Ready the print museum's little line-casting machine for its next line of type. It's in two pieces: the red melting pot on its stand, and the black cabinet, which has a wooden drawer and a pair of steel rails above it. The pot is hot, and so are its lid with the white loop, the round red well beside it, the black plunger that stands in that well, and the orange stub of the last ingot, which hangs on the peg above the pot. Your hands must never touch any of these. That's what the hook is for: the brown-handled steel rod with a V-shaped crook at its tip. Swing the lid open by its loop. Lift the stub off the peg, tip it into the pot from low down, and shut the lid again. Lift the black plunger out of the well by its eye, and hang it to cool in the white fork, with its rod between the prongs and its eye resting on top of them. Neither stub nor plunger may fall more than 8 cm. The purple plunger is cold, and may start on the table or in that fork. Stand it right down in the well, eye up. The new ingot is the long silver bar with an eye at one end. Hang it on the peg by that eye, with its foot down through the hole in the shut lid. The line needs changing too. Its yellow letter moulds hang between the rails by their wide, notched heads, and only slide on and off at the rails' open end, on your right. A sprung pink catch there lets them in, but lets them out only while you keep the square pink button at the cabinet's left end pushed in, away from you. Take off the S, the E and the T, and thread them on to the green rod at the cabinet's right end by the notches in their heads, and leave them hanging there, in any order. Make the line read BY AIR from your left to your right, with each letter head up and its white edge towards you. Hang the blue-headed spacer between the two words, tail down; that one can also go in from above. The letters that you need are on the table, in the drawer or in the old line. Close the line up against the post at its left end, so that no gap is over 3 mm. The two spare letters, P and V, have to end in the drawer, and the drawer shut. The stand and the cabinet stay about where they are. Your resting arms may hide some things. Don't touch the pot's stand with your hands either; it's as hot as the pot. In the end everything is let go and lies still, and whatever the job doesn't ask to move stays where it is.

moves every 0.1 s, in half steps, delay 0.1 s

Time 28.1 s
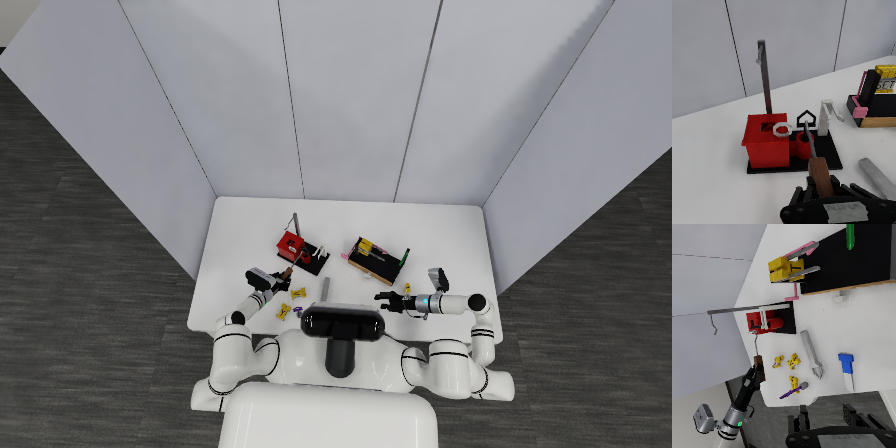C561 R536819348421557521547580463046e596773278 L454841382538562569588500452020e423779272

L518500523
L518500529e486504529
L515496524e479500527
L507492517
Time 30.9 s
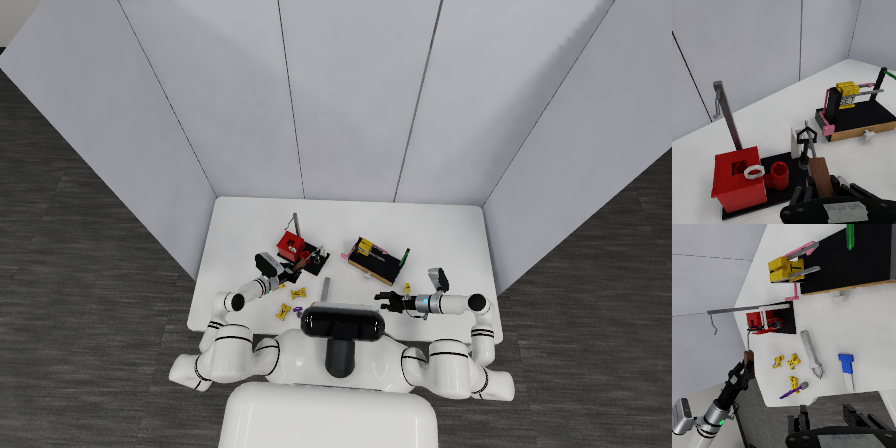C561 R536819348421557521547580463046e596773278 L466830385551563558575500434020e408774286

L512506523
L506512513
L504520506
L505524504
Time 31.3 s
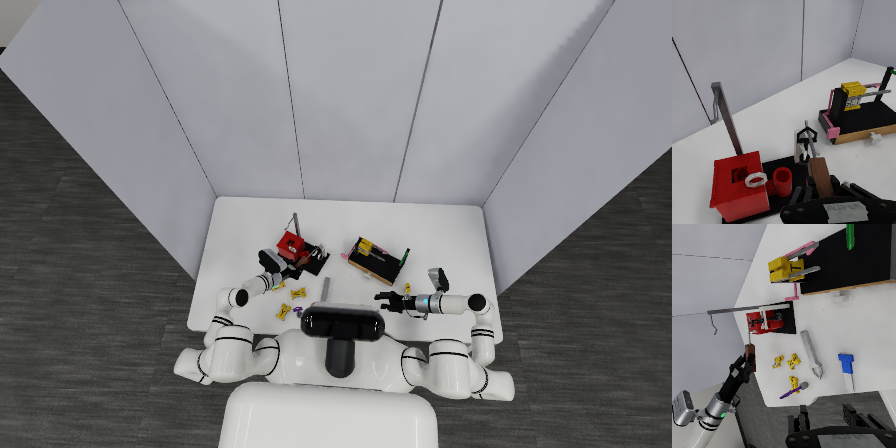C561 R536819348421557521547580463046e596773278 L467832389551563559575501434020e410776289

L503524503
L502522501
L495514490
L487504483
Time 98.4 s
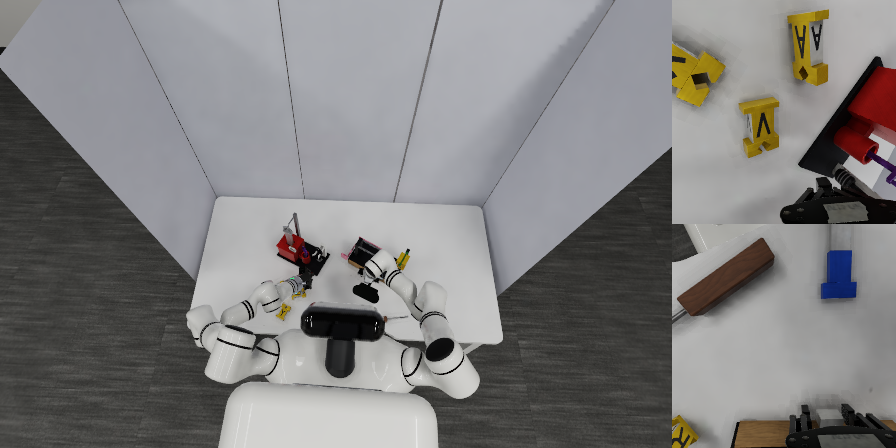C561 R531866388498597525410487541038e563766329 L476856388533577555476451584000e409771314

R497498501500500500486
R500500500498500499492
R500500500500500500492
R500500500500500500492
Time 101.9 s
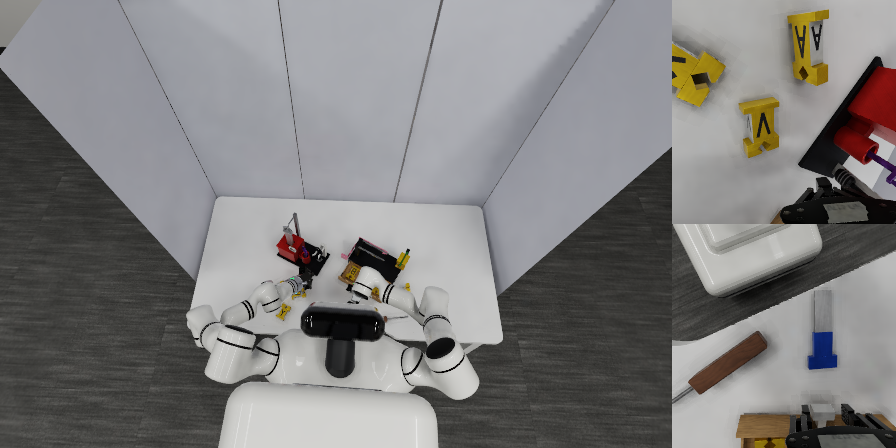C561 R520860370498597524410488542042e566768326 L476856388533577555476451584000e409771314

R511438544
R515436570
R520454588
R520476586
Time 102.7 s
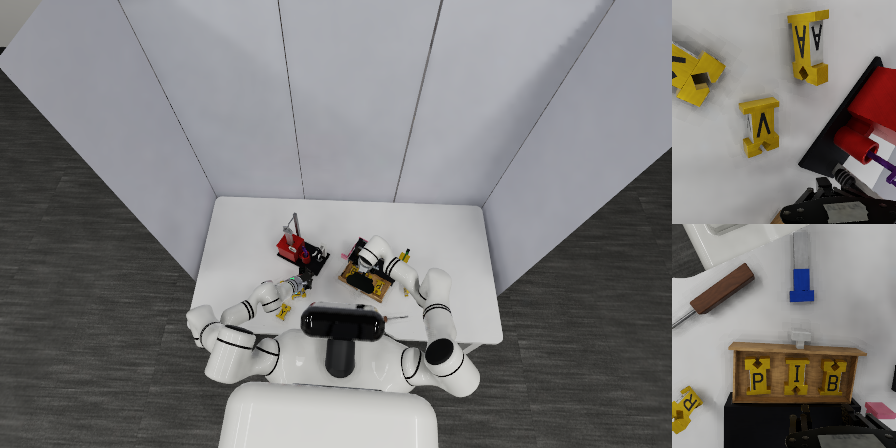C561 R526848391499597525410488542042e565757335 L476856388533577555476451584000e409771314

R490500497
R492500498
R492500498
R492500498
R492500498
R494500498
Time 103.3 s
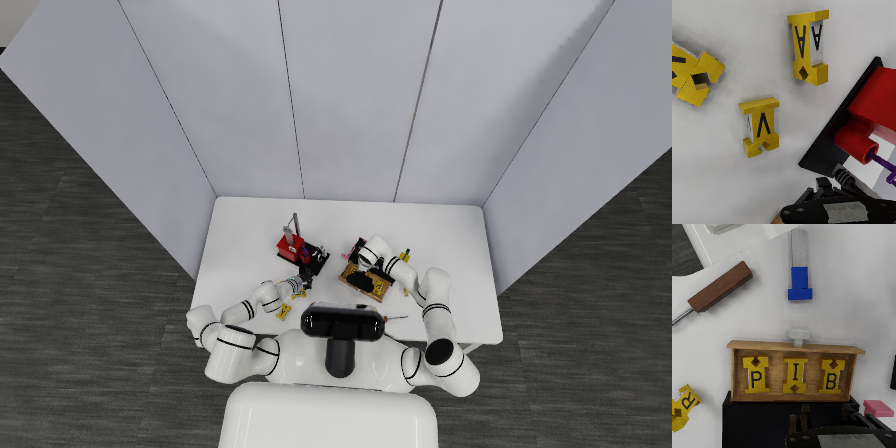C561 R525847391498597525410488542042e565757335 L476856388533577555476451584000e409771314

hold
hold
hold
R499498496498486506500
R501494490494474513500
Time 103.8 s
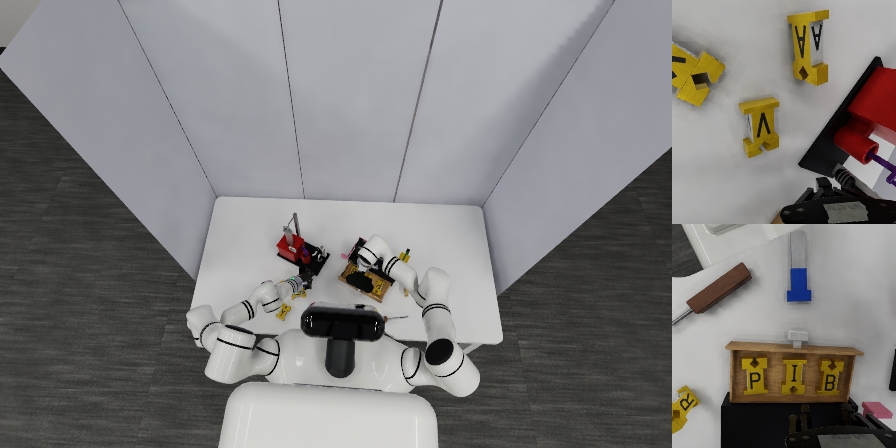C561 R524847391497597524409487539042e566757335 L476856388533577555476451584000e409771314

R516488484492452525500
R521480480494432538500
R528476473504430547500 L509496499495494496540
R528480473511438545500 L518492497490486491540
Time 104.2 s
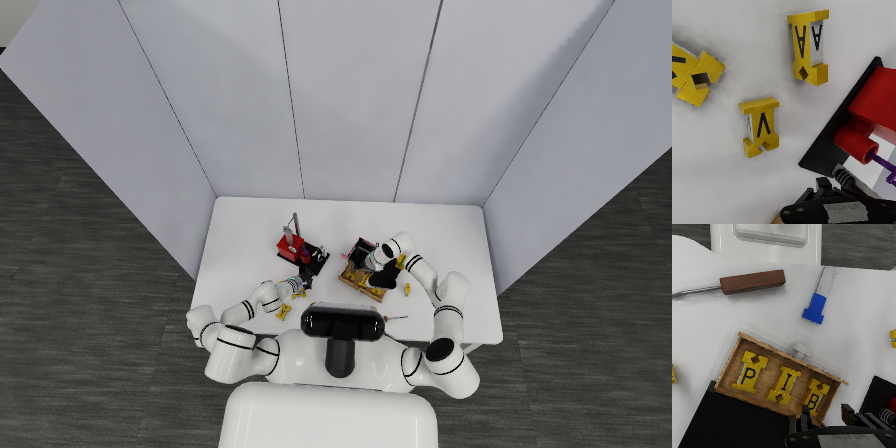C561 R522844386468594513405468497042e577758332 L476856388533577555475451584004e410771314

R523490480509462532500 L517490499492490491531
R518484476524464537500 L537490497486478485511
R509472467543450550500 L555486499476460476500
R527482462560464542500 L600486496471448467500
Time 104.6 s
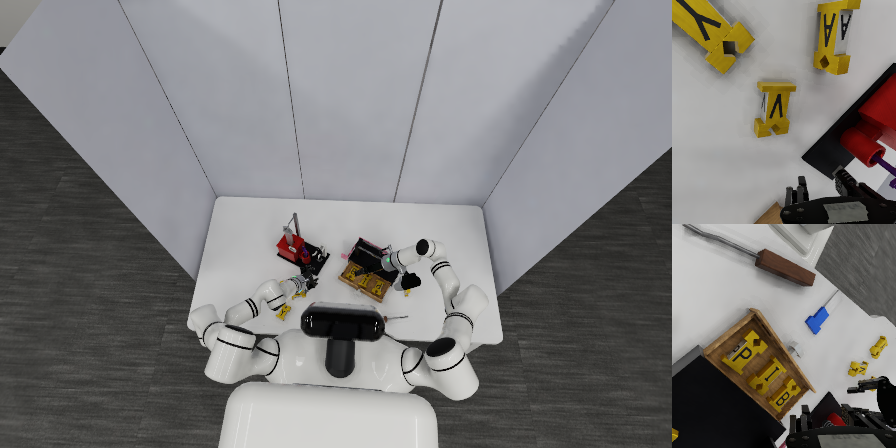C561 R523839381437577509428448454042e587762323 L480855388532579552458462583039e414773315

R521480469572476536500 L616492499466444468500
R521490469576490518500 L618500500471450474500
R517496478573504507500 L606504503478458483500
R517494478577514483500 L586508500485470489500
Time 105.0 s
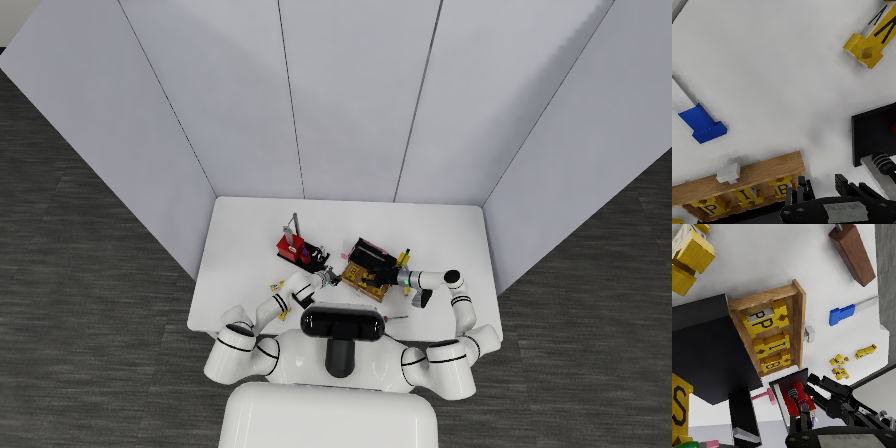C561 R527834377422553532449473418042e591773300 L501854389529583547424490564039e434779317

R519492475578524466500 L573504501490478491500
R517484474570526459500e403522324 L543504503493484496500e531480540
R519490475555530461500 L530500503498494499500e518480535
R512488483538524472500 L511500504
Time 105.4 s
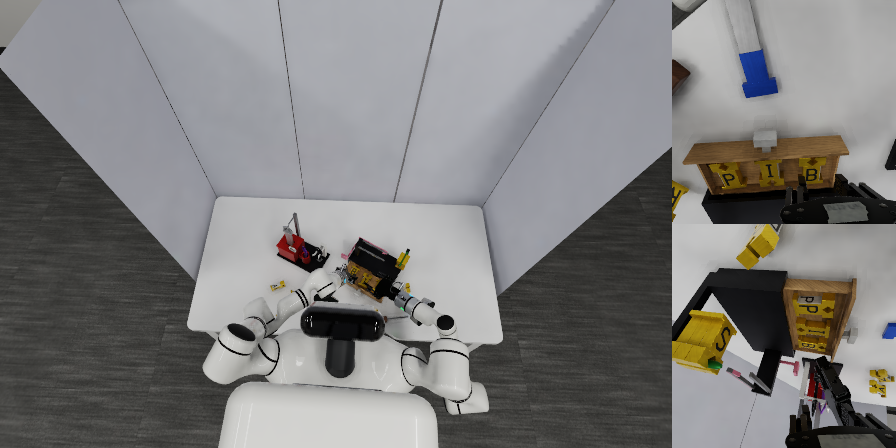C561 R530832373440543567441533426042e579780268 L513855388527585545415500552039e447777321

R510496489519518485500
R506498496508510494500e493492477 L497500503
Re515494492 Le493492515
R508504496 Le494492513
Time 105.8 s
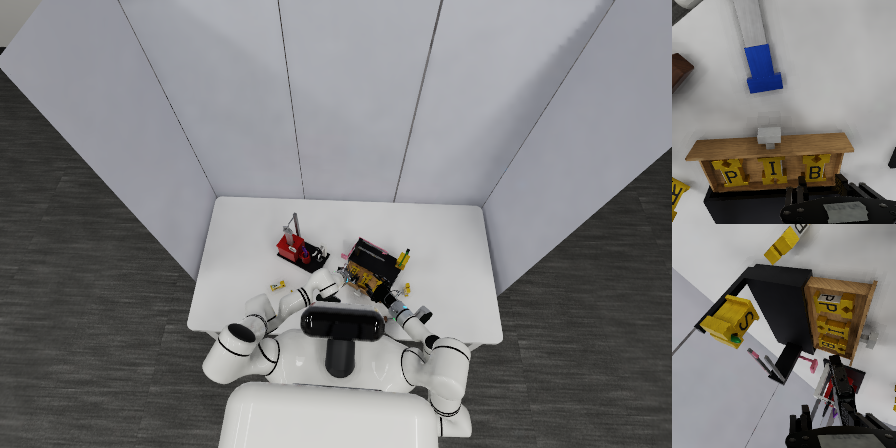C561 R531830372451537579438549438042e568779257 L515855389527585545414500551039e448776324

R507504498
R503502497
R503504497
hold
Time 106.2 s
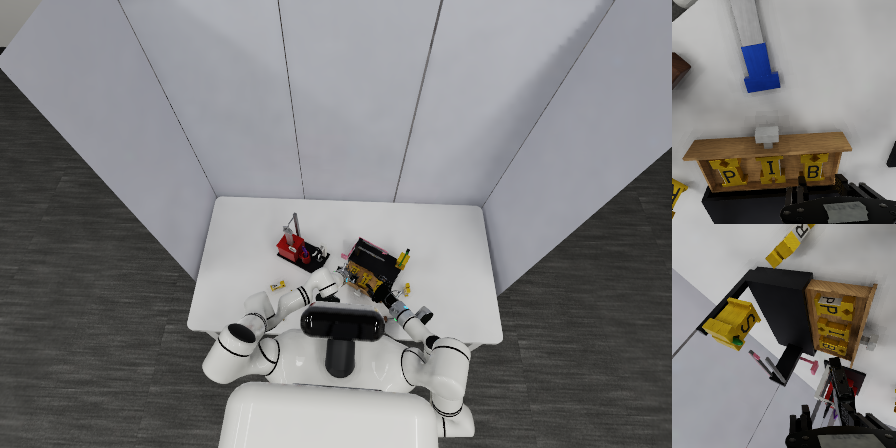C561 R532830372452538579438549439042e569778257 L514855389526585546414499552039e447775325

hold
hold
hold
hold
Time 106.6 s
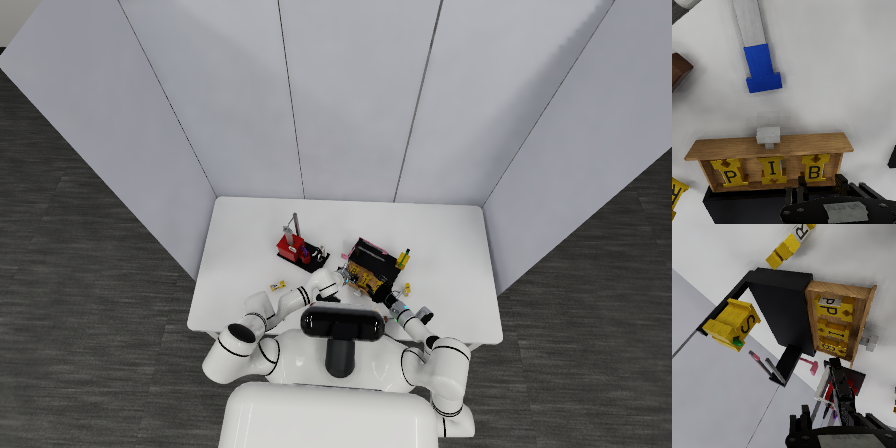C561 R532830371452538579438549438042e569778257 L514855389527585545414499552039e448775325

L506516508
L510530516
L515536518
L519536519e533474529
L516530516e528474530
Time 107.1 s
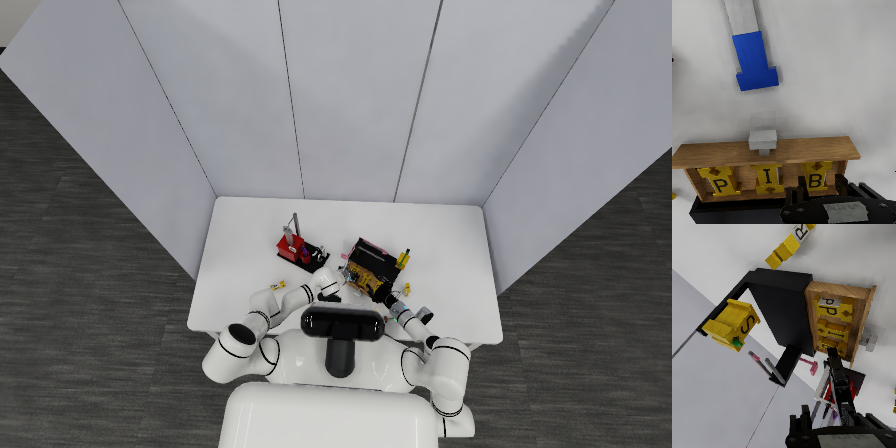C561 R532830371452538579438549438042e569778257 L515862392526585545414499551039e451773327

L512518514
L506508506
L506502500
L505500497
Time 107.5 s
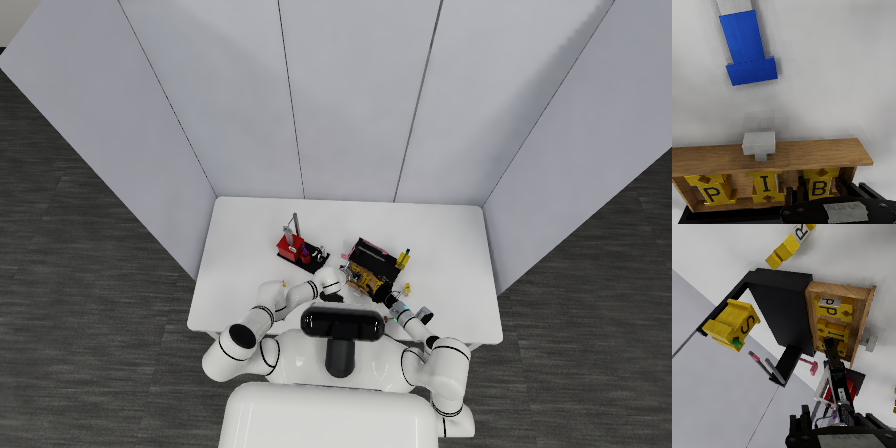C561 R532830371452538579438549438042e569778257 L517865395526585546414499551039e456770331

L505500497
L503500497498502499472
L503500497498502499472
L502500501501500498482
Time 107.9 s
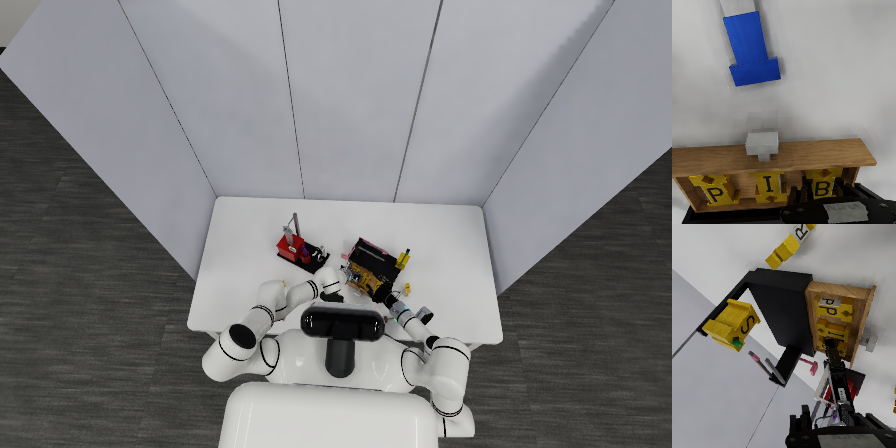C561 R532830371452538579438549438042e569778257 L517865394527585545415500552027e456769331

L502500501500500500488
L501500498500500500488
L501500498500500500488
hold
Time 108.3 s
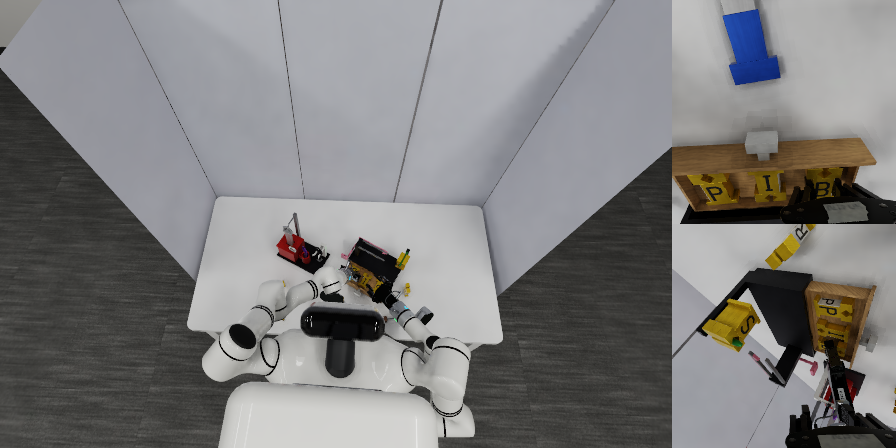C561 R532830371452538579438549438042e569778257 L517865394527585545414500552024e456769331

hold
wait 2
R500500500500500500509 L500482500
R500502500500500500509 L500464500
R500502500500500500506e528496503 L501456503497496495490
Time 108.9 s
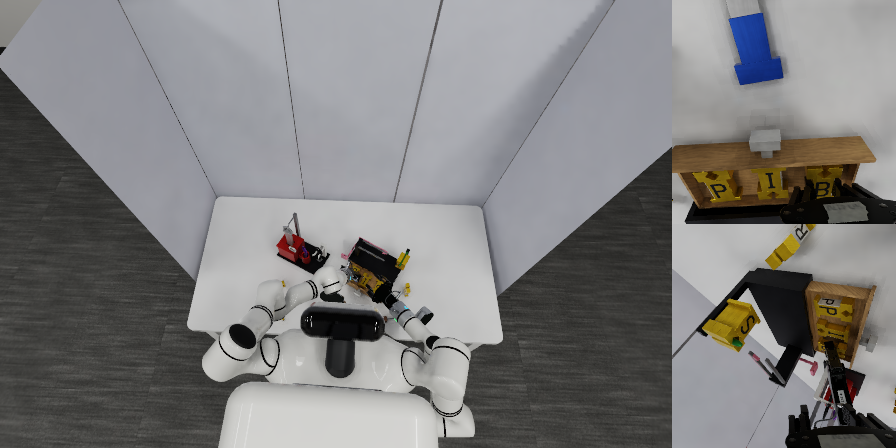C561 R532831371452538579438549438047e570778257 L518863394527585545415500552024e454769332

Re535494503 L498458499492490491490
L504458493473470472490e464482526
L511458485455454456490e460480525
R494498500 L513454485444444452490
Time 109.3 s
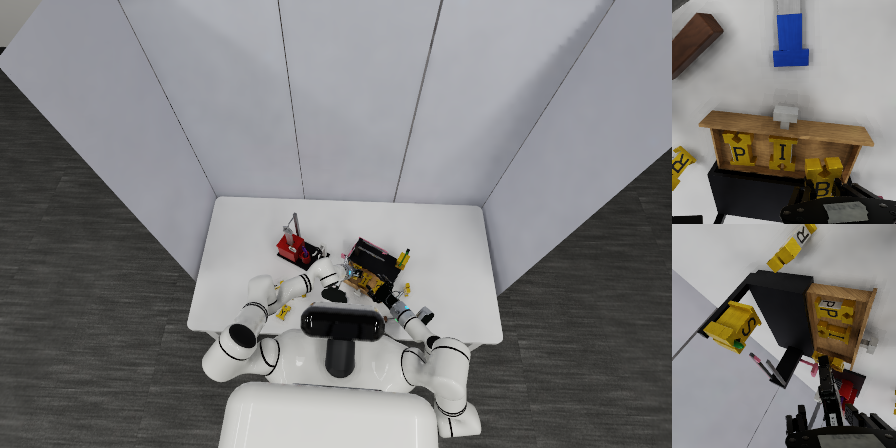C561 R532831371452538579438549438050e573778257 L519855392533587537409518538024e448768335

R497498501e530494505 L517454480438438453490
Re534494505 L517456480432438457490
R506502500 L515458480429438460490
L516460482435446468490
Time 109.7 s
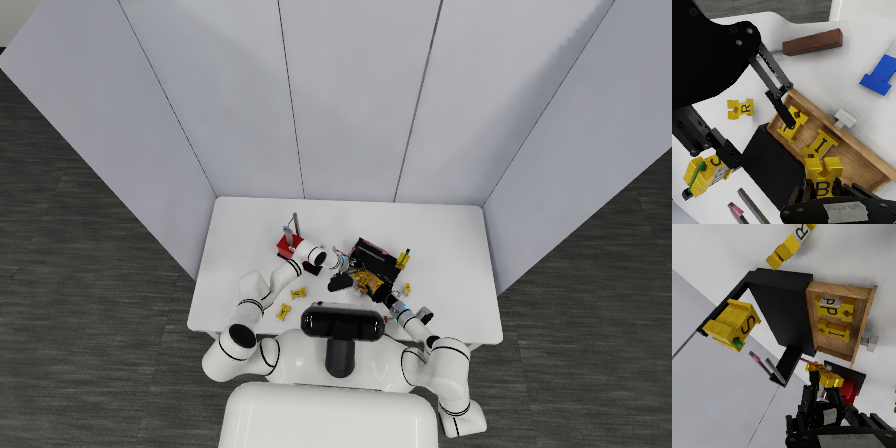C561 R532830372452538579438549439050e576777258 L523846388550585515417552481024e445765338

R496500499 L516466482441456475490
L511476491459470483490
Re522496505 L506484496474482490490
Re520496504 L501492496489492496490
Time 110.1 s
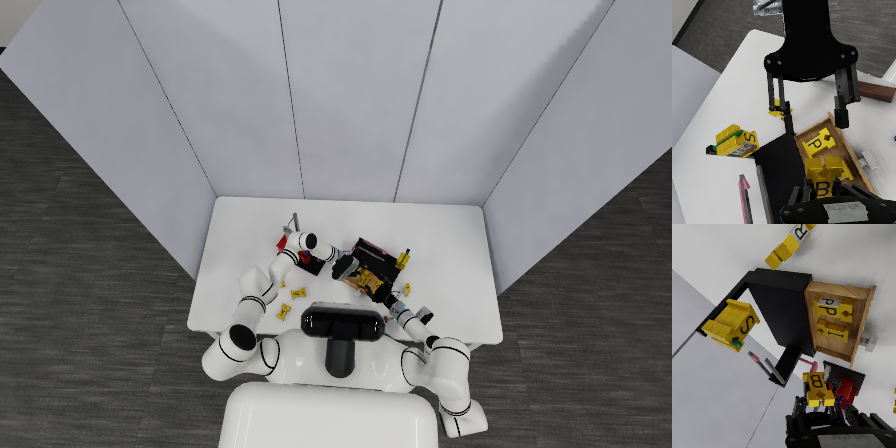C561 R531831371452538579438549438050e577777258 L525840385561579501436550441024e447762340

L500494500
hold
hold
hold
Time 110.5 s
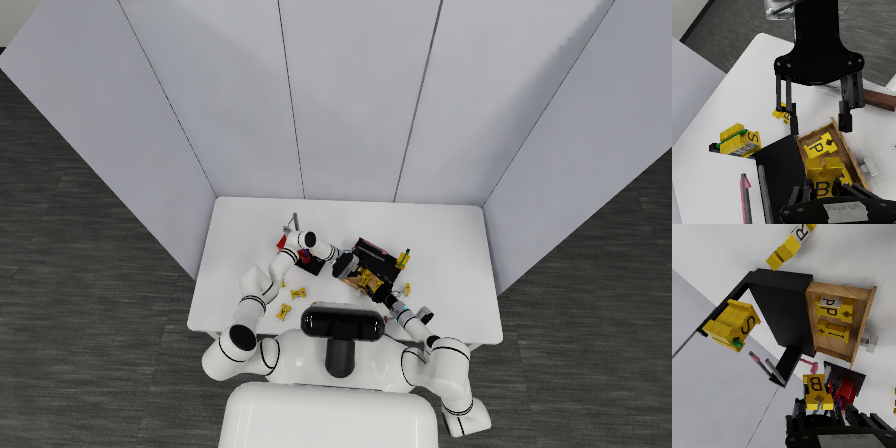C561 R532831371452538579438549438050e579777258 L526839384562579500438549438024e447762341

hold
hold
hold
hold
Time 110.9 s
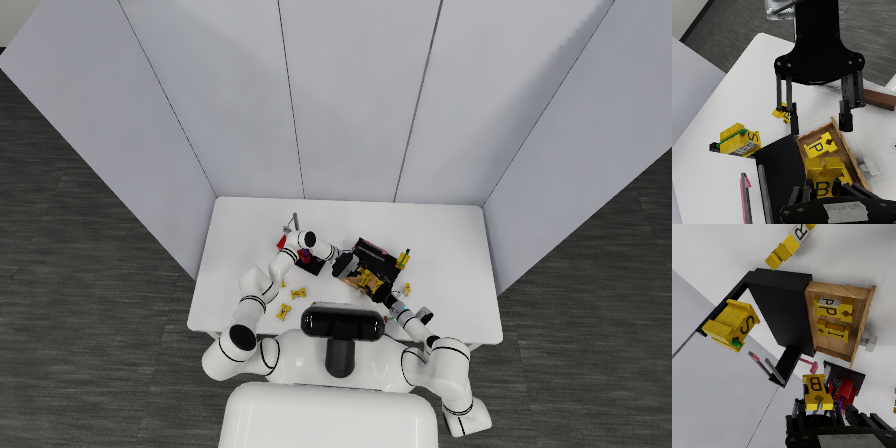C561 R532831371452538579438549438050e579777259 L526839385562579500438549438024e447762341

R492506512
R483512526499498502500
R477514532
R476510534503498505500
R479508527
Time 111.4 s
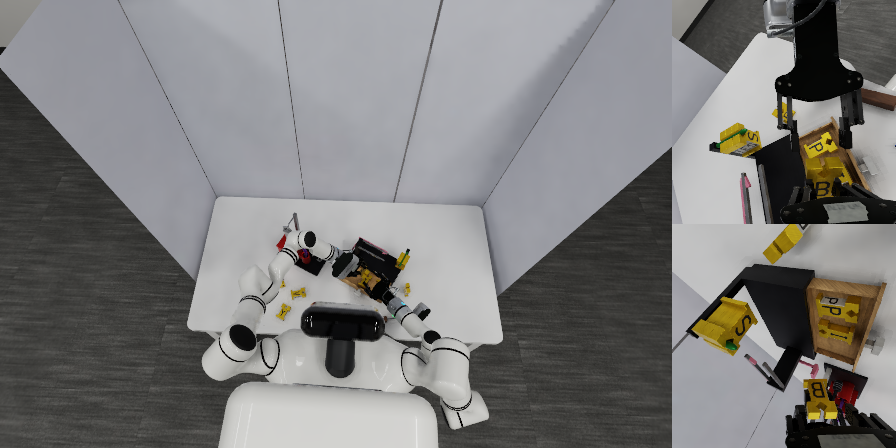C561 R530833376451538578439549438050e579779263 L526839385562579500438549438024e447762341

R479504520e502506526
R486500512e510502516
R501502504
R506504500
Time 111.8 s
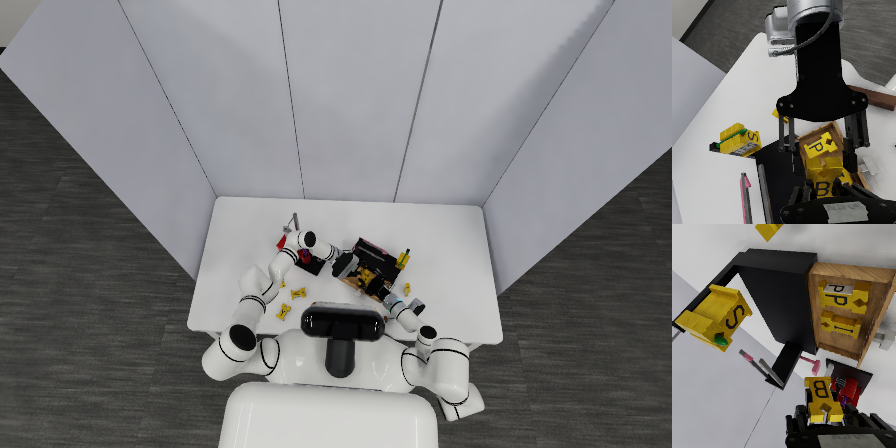C561 R526834379449536578438548438050e578780267 L526839385562579500438549438024e447762341

hold
R502502501498502499474
R500502500498502499474
R500500500501500498483
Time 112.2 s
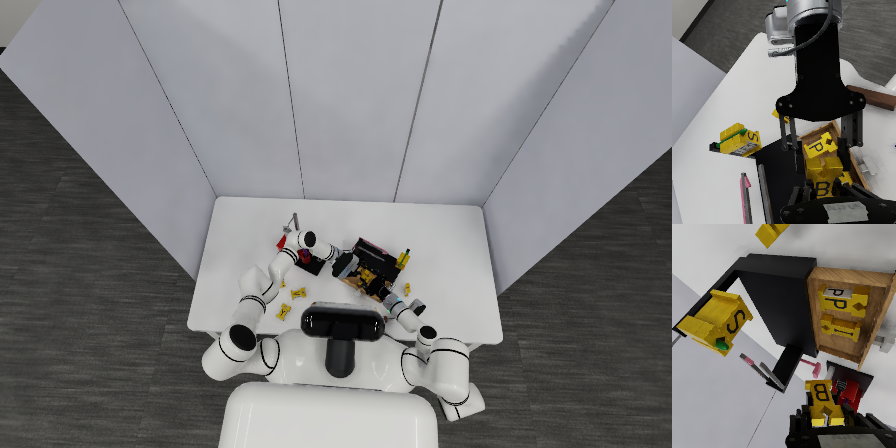C561 R527834379450537578438548438039e578780267 L526839385562579500438549438024e447762341

R500500500500500500489
R500500500500500500489
R498500499500500500489
hold
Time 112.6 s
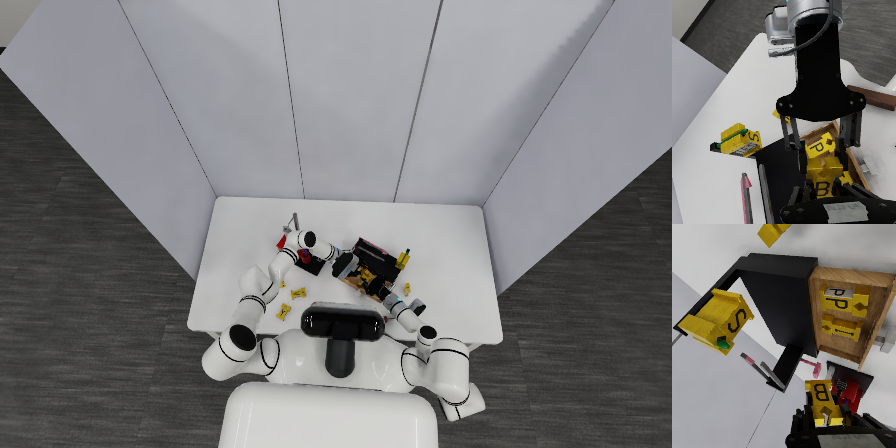C561 R527834379450537578438548438036e578780267 L526839385562578500438549438024e447762341

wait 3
L500502500500500500523
L500502500500500500523
L502500501500500500517
hold
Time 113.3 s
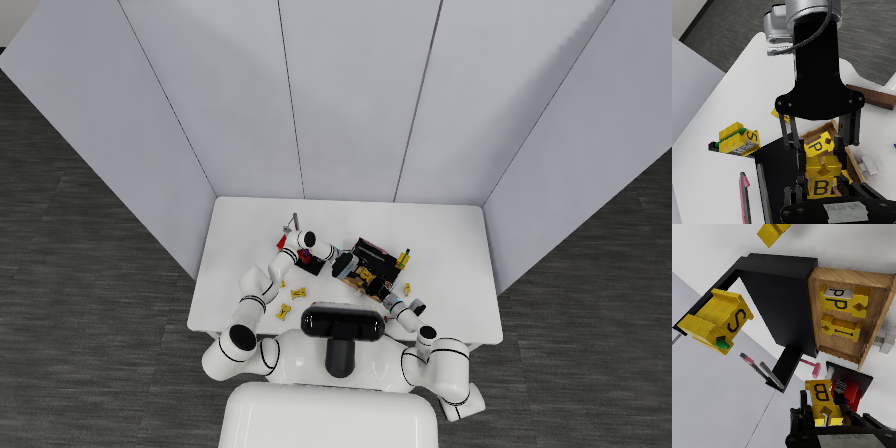C561 R527834379450537578438548438036e578780267 L525840385562579500438549438043e447762341

hold
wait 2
R507496492 L492486499
R512492483 L481474500
R521494486492488504490 L466470502
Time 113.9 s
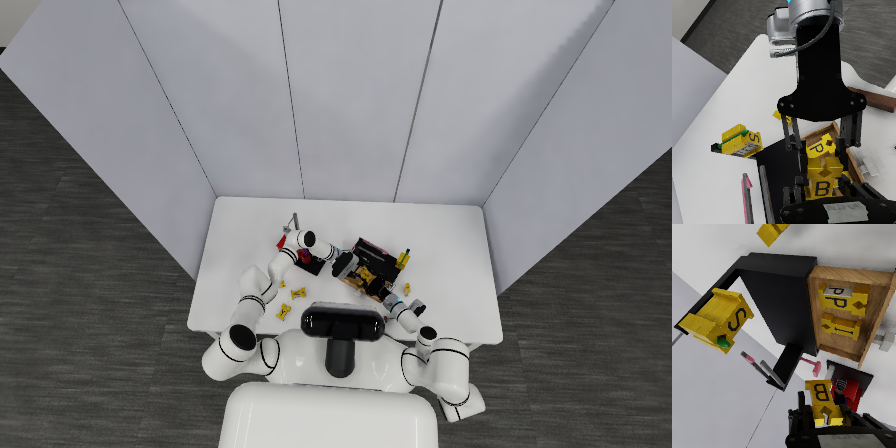C561 R527833379450537579438548438036e580779268 L525837384562578500439549438045e446762341

R527498494487478508490e585476548 L460472500501502503500
R539500510479464508490 L447488487510510507500
R543504518467456510490 L435506479517518514500
R552498527463462497490 L407528462522528522492
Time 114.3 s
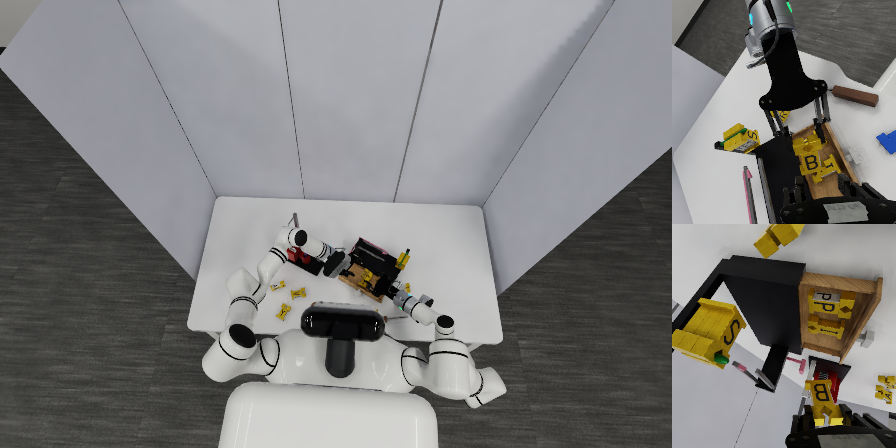C561 R531834377434541562446532422036e594774278 L517833383560580501434550443045e437763339

R548496528459472489490 L391536454529536526492
R546496527457486476490 L377544446530542531494
R550496533457500465490 L376542447528544530500
R548490534467510460490 L376542447526544531500
